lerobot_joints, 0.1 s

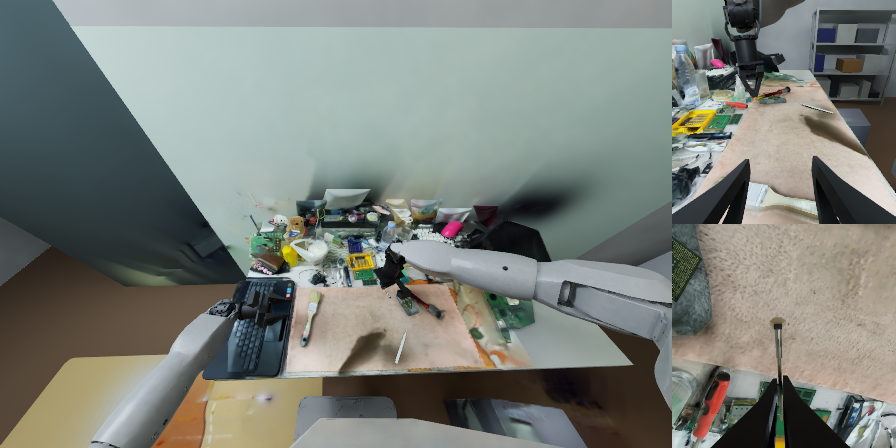R joints -64 -44 98 91 50 54 45, 506 -135 69, -13 10 -99, -38 92 14, 4. L joints -11 42 -12 -88 40 -20 78, 396 225 131, 6 -100 0, -100 -6 1, 46. Torso joints -205. Base. Camera 157 59 801, 69 0 -72, 0 -100 0
{"right_j1.pos": -64.1, "right_j2.pos": -43.6, "right_j3.pos": 97.5, "right_j4.pos": 91.5, "right_j5.pos": 49.7, "right_j6.pos": 54.2, "right_j7.pos": 45.4, "right_grip.pos": 5, "left_j1.pos": -10.7, "left_j2.pos": 42.1, "left_j3.pos": -12.4, "left_j4.pos": -88.0, "left_j5.pos": 40.2, "left_j6.pos": -20.3, "left_j7.pos": 78.3, "left_grip.pos": 51, "t1.pos": -205.0, "forward.pos": 0.0, "left.pos": 0.0, "turn_left.pos": 0.0}

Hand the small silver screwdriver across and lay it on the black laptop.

{"right_j1.pos": -64.1, "right_j2.pos": -43.5, "right_j3.pos": 97.5, "right_j4.pos": 89.8, "right_j5.pos": 40.3, "right_j6.pos": 54.2, "right_j7.pos": 46.9, "right_grip.pos": 0, "left_j1.pos": -10.5, "left_j2.pos": 42.1, "left_j3.pos": -12.6, "left_j4.pos": -89.2, "left_j5.pos": 39.3, "left_j6.pos": -19.8, "left_j7.pos": 77.0, "left_grip.pos": 51, "t1.pos": -205.0, "forward.pos": -0.2, "left.pos": 0.0, "turn_left.pos": 0.0}
